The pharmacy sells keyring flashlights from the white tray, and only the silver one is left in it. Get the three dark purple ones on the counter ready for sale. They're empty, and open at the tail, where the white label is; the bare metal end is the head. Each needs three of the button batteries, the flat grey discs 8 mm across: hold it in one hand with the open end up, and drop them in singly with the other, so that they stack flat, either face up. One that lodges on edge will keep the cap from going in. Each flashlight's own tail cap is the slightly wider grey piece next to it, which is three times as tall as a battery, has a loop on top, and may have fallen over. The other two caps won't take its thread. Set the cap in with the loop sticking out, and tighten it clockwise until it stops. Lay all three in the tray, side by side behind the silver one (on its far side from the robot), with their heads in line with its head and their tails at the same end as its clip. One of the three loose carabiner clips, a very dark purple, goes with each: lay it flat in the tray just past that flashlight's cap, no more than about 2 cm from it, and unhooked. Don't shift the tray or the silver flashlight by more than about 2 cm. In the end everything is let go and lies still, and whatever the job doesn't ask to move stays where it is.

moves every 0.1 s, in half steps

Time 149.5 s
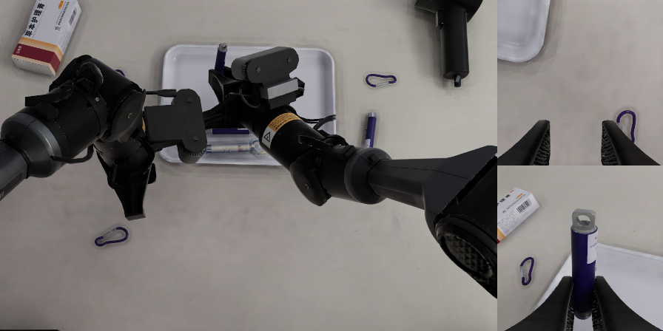C570 R492688349445545570583540540011 L466686312500600502519502402031

R506518492395550547490 L467556448489478506500
R507520489396554543490 L488530474496486501500
R508520491397558539490 L501512496501490497500
R507522489398564534490 L508502506505494494500
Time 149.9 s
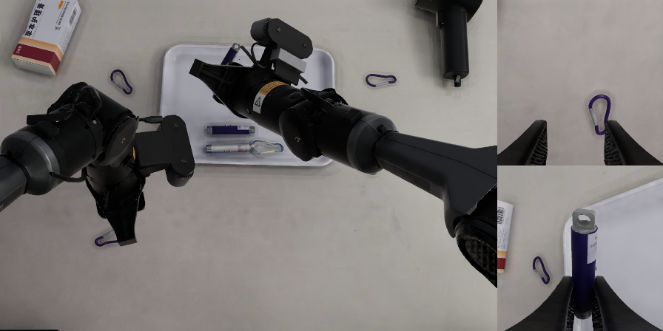C570 R492688349451567556572567484011 L462691306497600496525497403034

R508524487398566530490 L511500507505494494500
R510534484400568523490 L511500507505494494500
R511544482400566515490 L509500508505494494500
R510546480399570511490 L508500506505496496500
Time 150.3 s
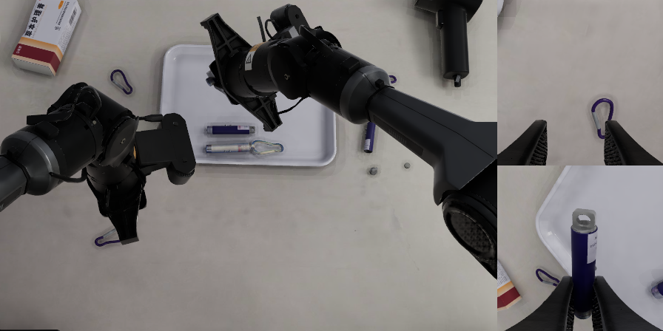C570 R492689349456582538549557434011 L463692306498600498526498403034

R510544478399572506490 L505500503
R509542476403570499490
R509542474406568496490
R509546474431548492490
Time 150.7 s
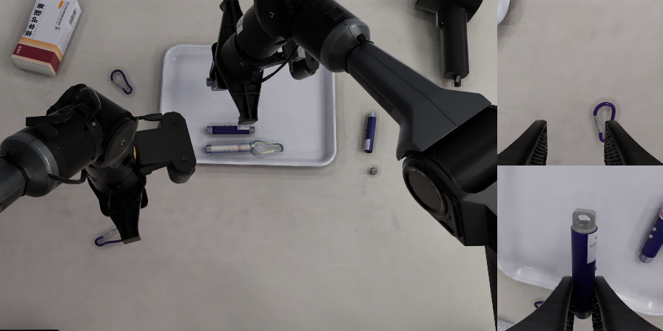C570 R493694349464593508510513401011 L463692307499600499527500404034

R508552472453530492490
R507558475474514491490
R504560480485506492490
R501544483489502493490
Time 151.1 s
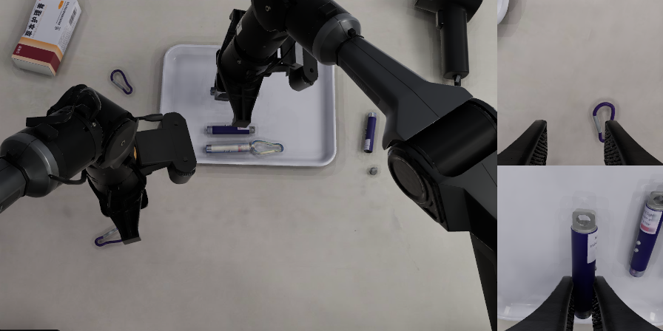C570 R494700348467594501501501400011 L463692307499600499527500404034

R501532483490502495490
R503526482490500495490
R503520484492500496490
R503518484492500496490
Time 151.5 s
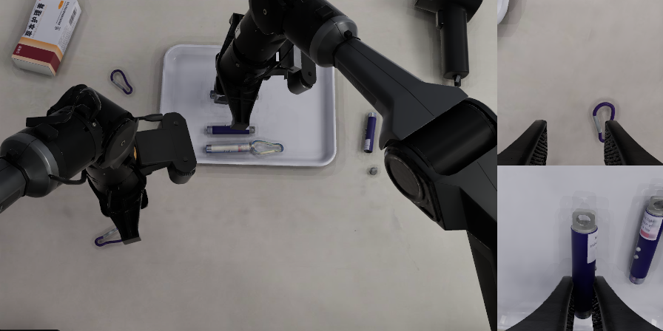C570 R494701348468595500500500400011 L463692307499600499527500404034

R503518484492500496490
R503516484492500496490
R503512489
R501508491
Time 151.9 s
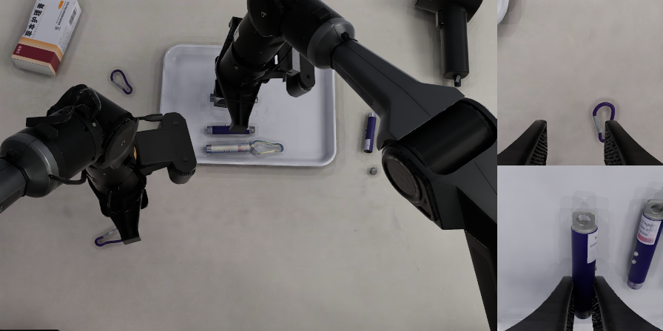C570 R493703347468595499500499400011 L463692307499600499527500404034

R502504493
R503502495
R503502497
R501500497
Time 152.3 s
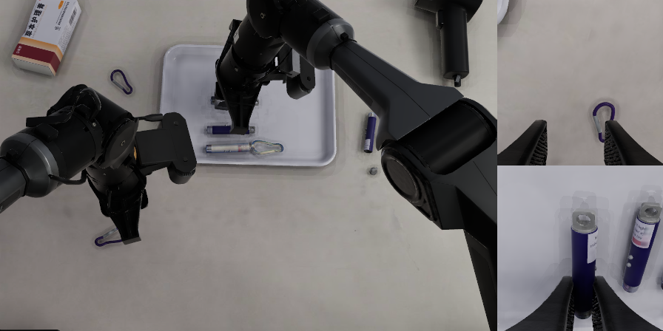C570 R494703346469595498500497400011 L463692307499600499527500404034

hold
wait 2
R498504501502500499506
R496510499
R495516497
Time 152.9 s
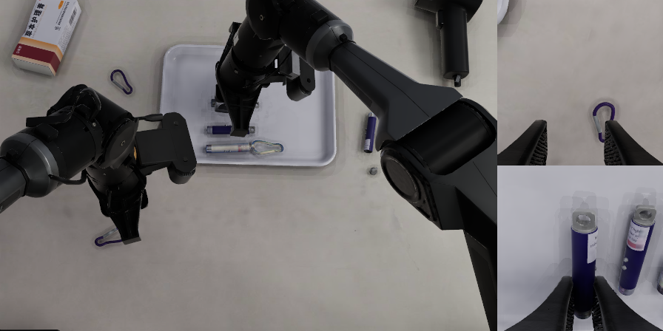C570 R494704346469595497500497400012 L463692307499600499527500404034

R494518500
R492520502
R493520504
R490518503
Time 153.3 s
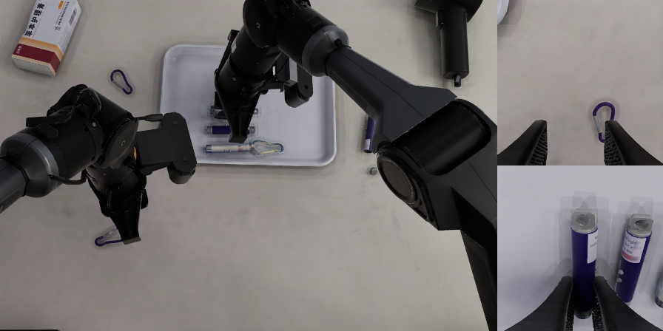C570 R493707344470595496500496400012 L463692307499600499527500404034

R490518503
R493512504
R493508504
R495508504503500501514
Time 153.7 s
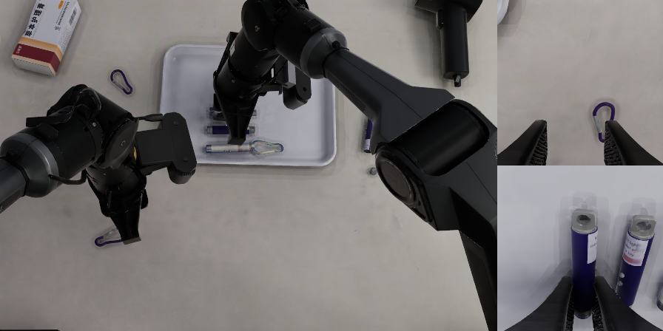C570 R493708344470595496500496400014 L463692307499600499527500404034

R495508504503500501510
R495508504503500501505
R495504506
R495502506
